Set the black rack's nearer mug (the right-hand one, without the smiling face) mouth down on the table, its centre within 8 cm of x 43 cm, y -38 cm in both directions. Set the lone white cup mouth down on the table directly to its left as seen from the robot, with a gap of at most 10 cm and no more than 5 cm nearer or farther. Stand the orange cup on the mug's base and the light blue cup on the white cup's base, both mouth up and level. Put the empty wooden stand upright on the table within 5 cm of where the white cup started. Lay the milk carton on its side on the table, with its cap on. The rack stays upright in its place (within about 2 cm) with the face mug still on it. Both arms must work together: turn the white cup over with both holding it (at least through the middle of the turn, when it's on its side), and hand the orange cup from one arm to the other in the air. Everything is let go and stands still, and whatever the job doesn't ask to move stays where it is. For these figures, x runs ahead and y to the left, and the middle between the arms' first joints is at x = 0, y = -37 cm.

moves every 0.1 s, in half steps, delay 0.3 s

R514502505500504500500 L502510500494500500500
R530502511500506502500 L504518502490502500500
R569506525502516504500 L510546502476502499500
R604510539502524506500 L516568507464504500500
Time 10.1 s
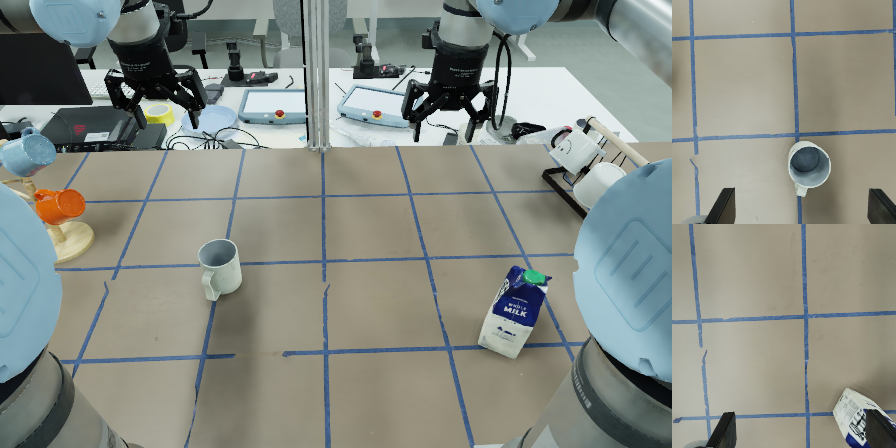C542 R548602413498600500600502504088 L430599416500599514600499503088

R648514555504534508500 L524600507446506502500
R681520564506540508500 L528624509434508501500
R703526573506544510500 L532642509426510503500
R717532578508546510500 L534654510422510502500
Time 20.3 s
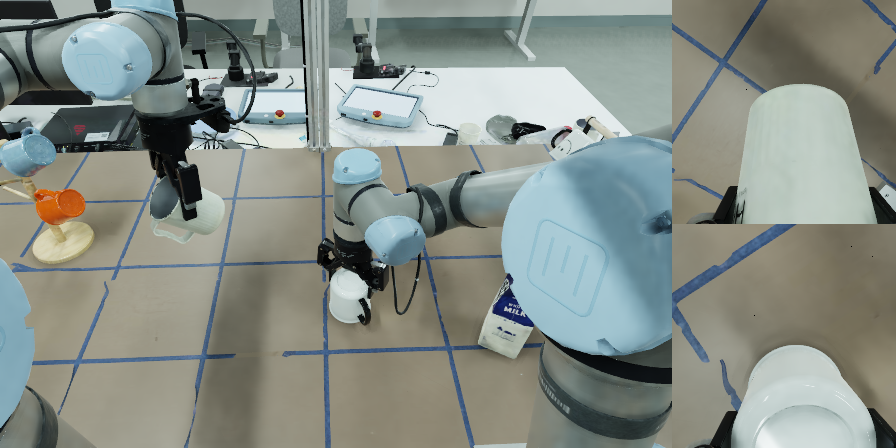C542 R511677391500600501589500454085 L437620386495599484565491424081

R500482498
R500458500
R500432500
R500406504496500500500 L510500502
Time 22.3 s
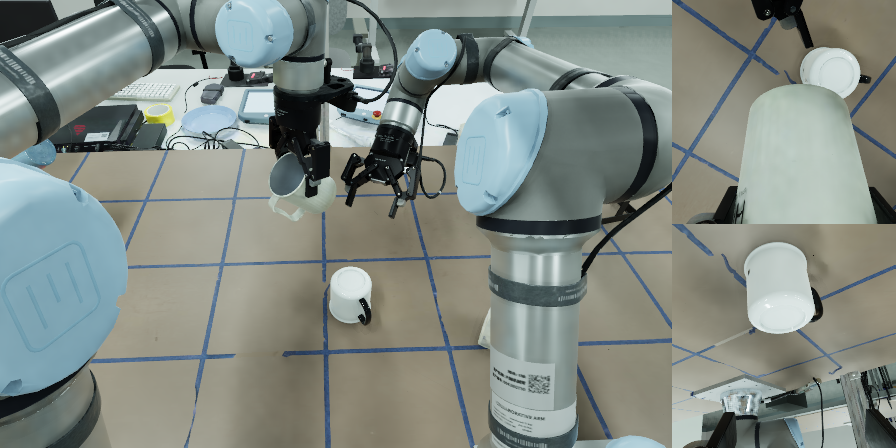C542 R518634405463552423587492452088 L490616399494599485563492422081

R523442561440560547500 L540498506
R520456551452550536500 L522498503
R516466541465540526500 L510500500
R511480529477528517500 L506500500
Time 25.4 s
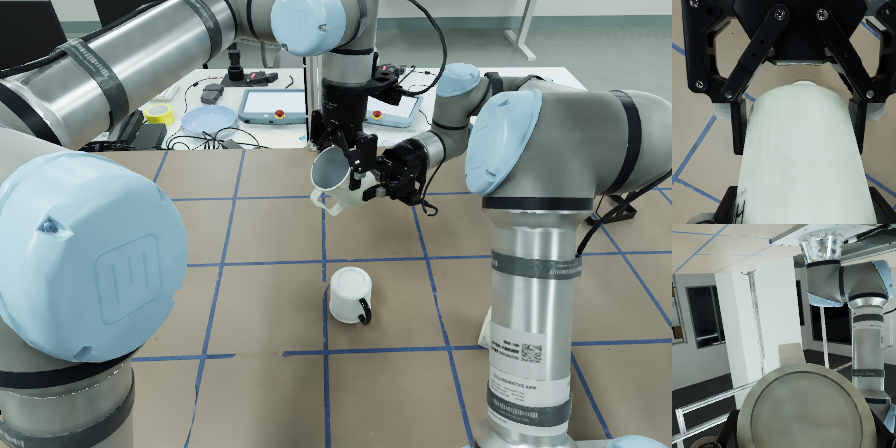C542 R506619403423496437563490423079 L503615401494599484563491423081

R502496504508500490460 L500500498508498490490
R502496504517498481460 L500502498517496481490
R504496506523498473490 L500502498523496473490
R504496506530496465490 L502504498530496465490
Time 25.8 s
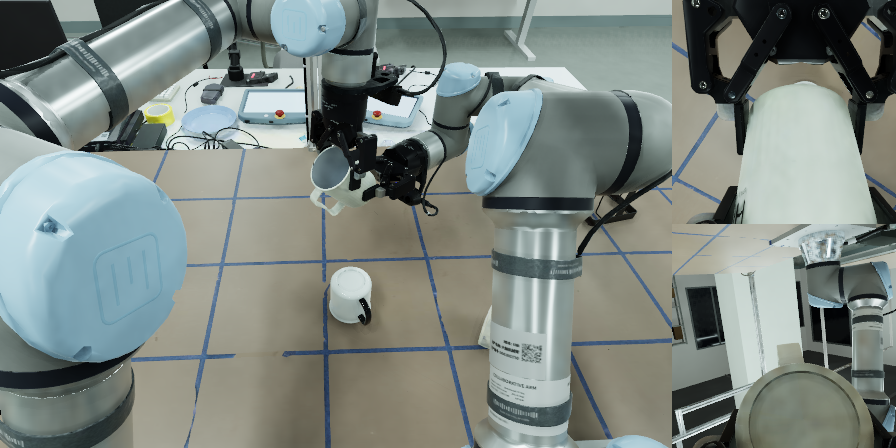C542 R506619404423498436564491423077 L503615401495599485564491423081

R504496506534496459490 L502506498534496459490
R504496506538496456490 L502506498536496458490
R504496506538496454490 L502506498538496456490
R504494506540496454490 L502506498538496454490
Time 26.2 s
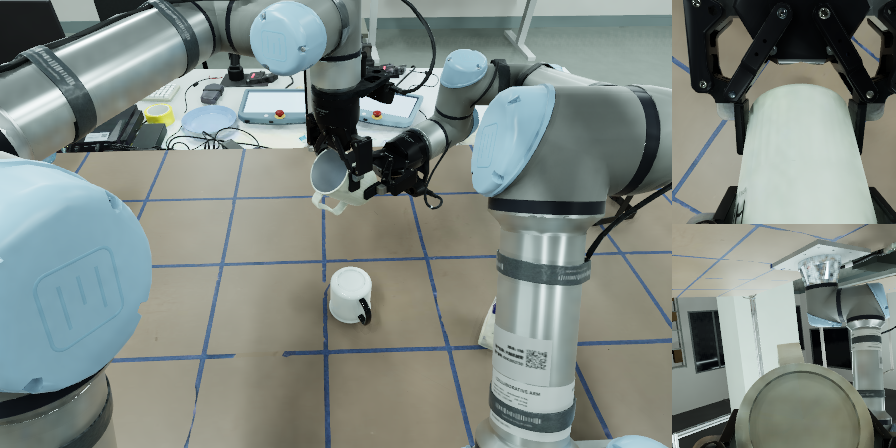C542 R507619404424511436564491423077 L503616401505600493564491424081

R504494506538496454490 L504506498538496454490
R504492506538496456490 L504506498538496454490
R502492506538496456490 L504506500538496454490
R502492504538496456490 L504504500538496456490
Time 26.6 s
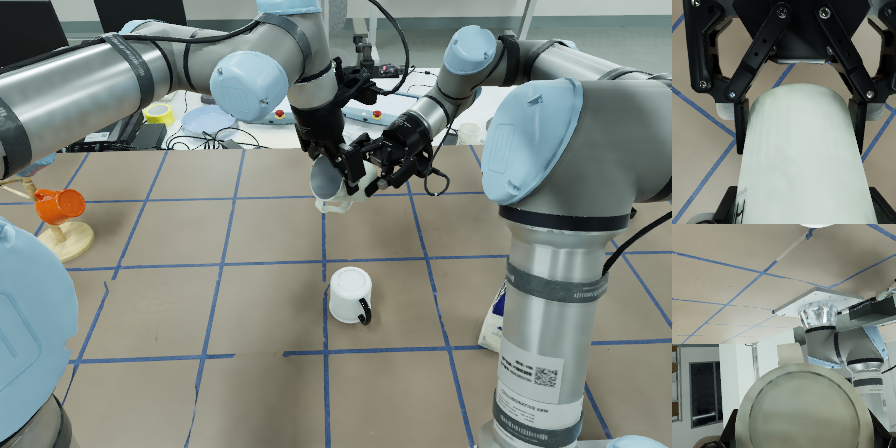C542 R508619405430535438564491423077 L504617401523597509564491424081

R502492504538496456490 L504504500538496456490
R500492504538496458490 L506504500538496458490
R500492502536496458490 L506502498536494458490
R500490502536496458490 L506502500536494458490
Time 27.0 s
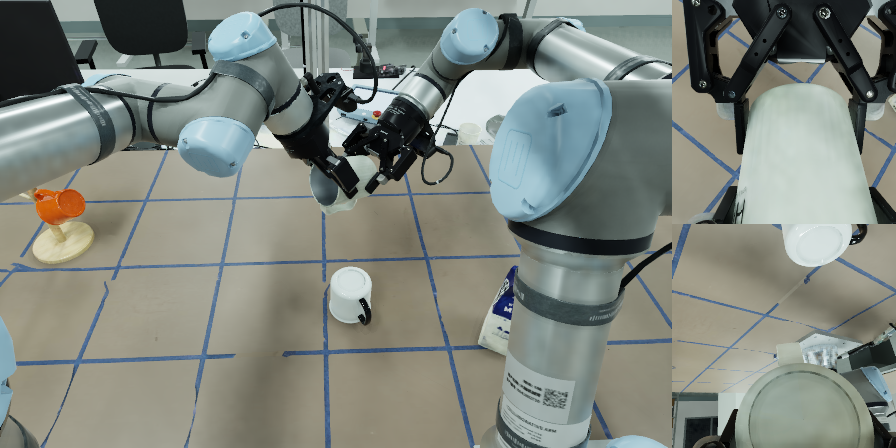C542 R508619406440556444563491423077 L504618402541588524564491423082

R498490502536496460490 L506500500536496458490
R498490502534496459490 L506500500536496458490
R498490500534494459490 L506500500536496458490
R498490500534494459490 L508500500534496459490
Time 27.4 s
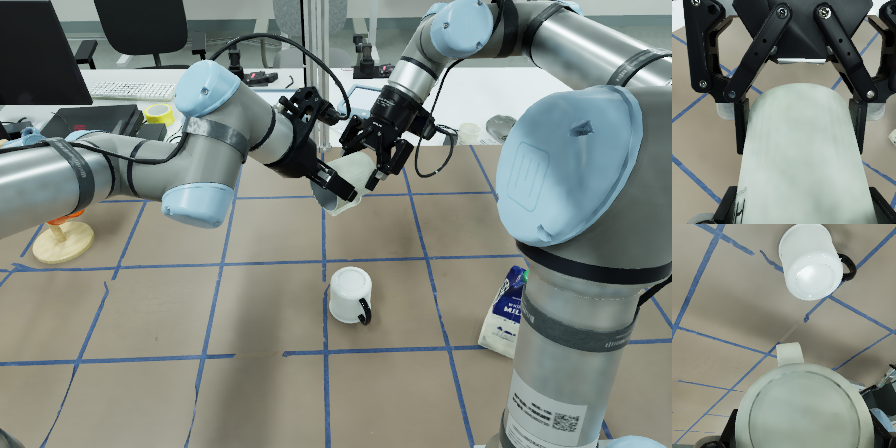C542 R509618406453574453563491423077 L505618402555575538564492424082

R496490500534494461490 L508500498534496459490
R496490500534496461490 L508500500534496461490
R494490498532496463490 L508500500534496461490
R494492498532496463490 L508500500532498461490
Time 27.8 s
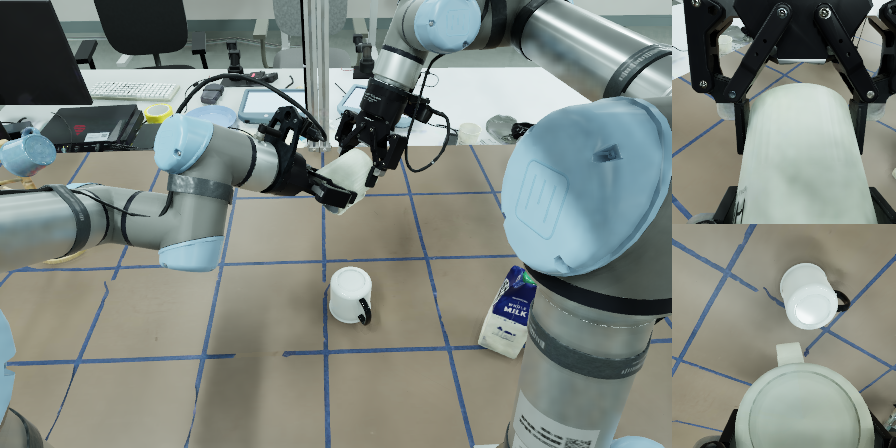C542 R510617407470589465563491423077 L505619403566556550564492424082

R494492498532496463490 L508500500532498461490
R492492496532496463490 L508498500532498461490
R492492496530494465490 L506498500532498463490
R492492496530494465490 L506498500532498463490
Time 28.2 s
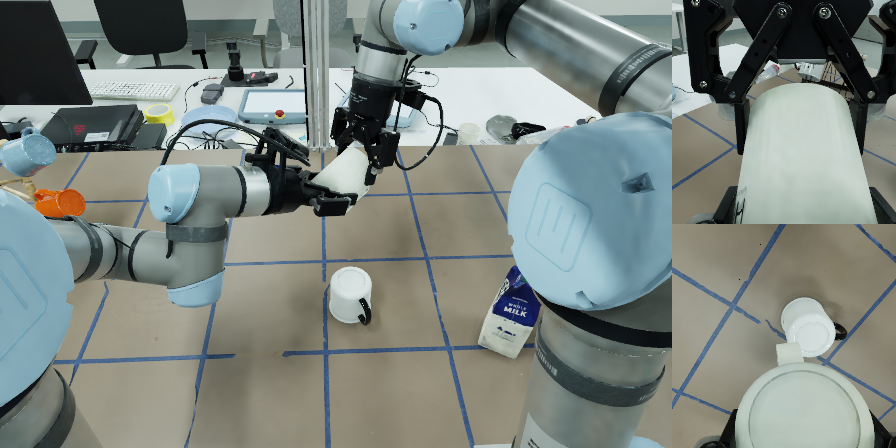C542 R510617407486596477563491423077 L506619404573537558565492424082

R492494496530494465490 L506498500532496463490
R492494496528496467490 L506496500530496467490
R494494496525496471490 L506496502527498469490
R494496496519496477490 L506496500521498475490
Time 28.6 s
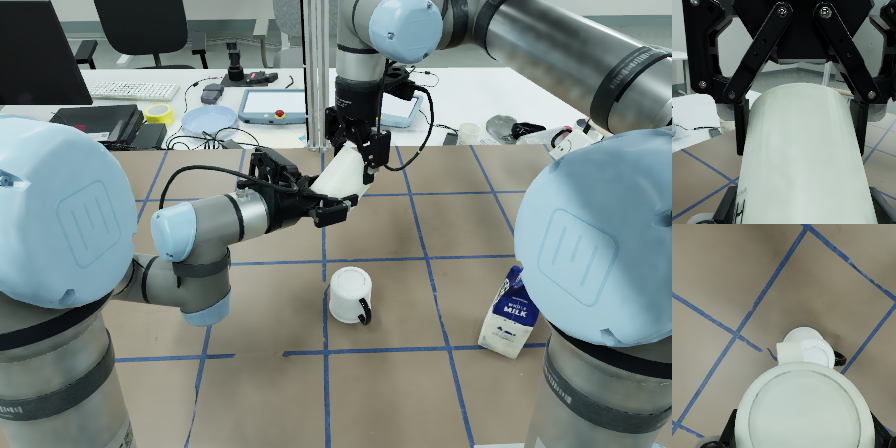C542 R510616407501599490564492423077 L507619404576518562564492424082

R494498496515498481490 L506496500517498481490
R494500496509498488490 L504496500511500486490
R494500496506498492490 L504496500506500492490
R494502496 L504498500504500496490
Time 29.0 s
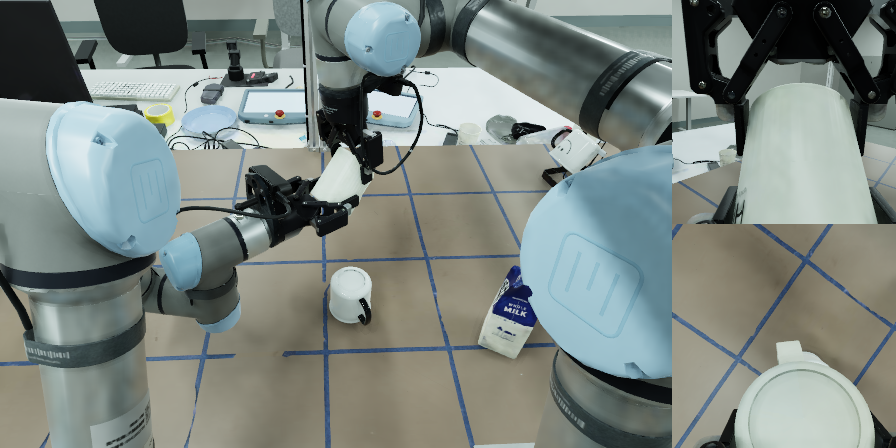C542 R510615407513599500564492423077 L507619404576502565565492424082

R494504496
R494504496
R494502496
R494502496 L502496498
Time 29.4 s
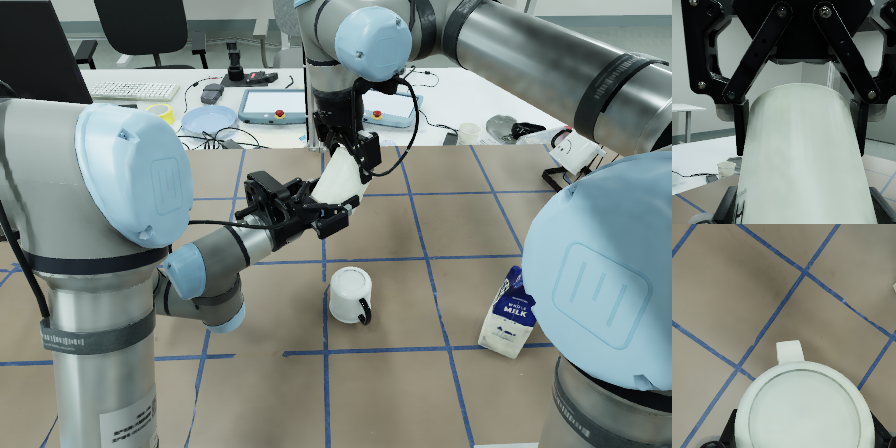C542 R510615407516599503564492423077 L507619404576498565564491424082

R494502496 L502496498
R494502496 L502496498502500498514
R494502496 L502496498502500498507
R494502496 L502496498502500500507
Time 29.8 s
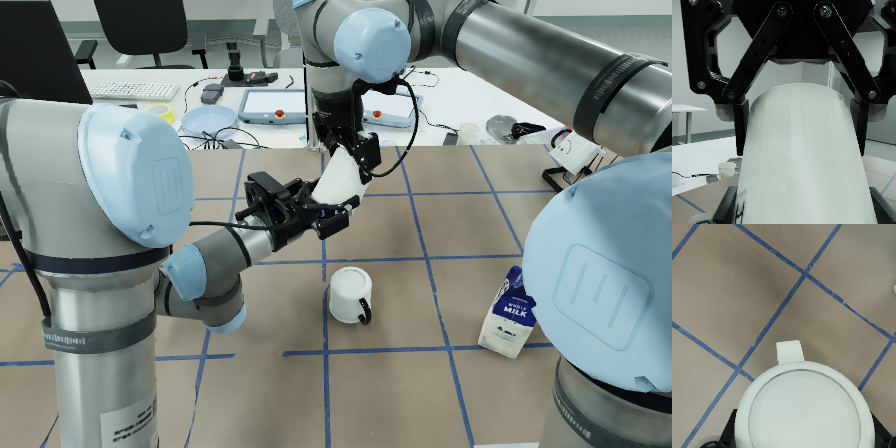C542 R510615407517599503564492423077 L507619405576498565565492424082

R494502496 L502496498500502500507
R494502496 L494498492500502500507
L485500487
L461500470
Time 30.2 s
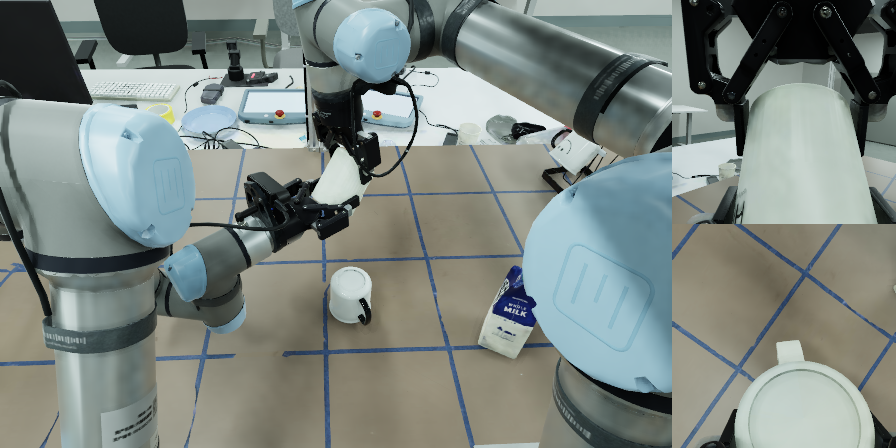C542 R509615407516599503564492424077 L508619404576497565564492424088

L442500453
L417500436502498500500
R498502500500498500490 L397500425
R484508493508488496490 L371498432512488503500
